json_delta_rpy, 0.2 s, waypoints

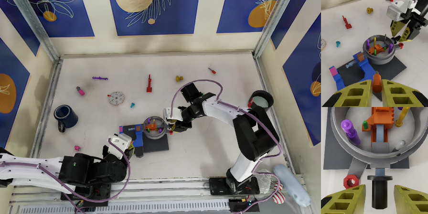R 262 -66 72, -3 57 -82, 100 8 2, 29. L 122 110 205, 75 -45 -48, -51 -86 0, 8. Camera -175 -7 977, 51 0 -86, -3 -100 -1

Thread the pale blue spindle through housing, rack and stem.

{"right": {"position": {"x": 0.4, "y": -1.9, "z": -1.7}, "rotation": {"roll": -1.1, "pitch": -0.2, "yaw": -0.5}, "grip": 0.33}, "left": {"position": {"x": 0.3, "y": 0.2, "z": 0.3}, "rotation": {"roll": 0.0, "pitch": -0.1, "yaw": 0.1}, "grip": 0.00}}
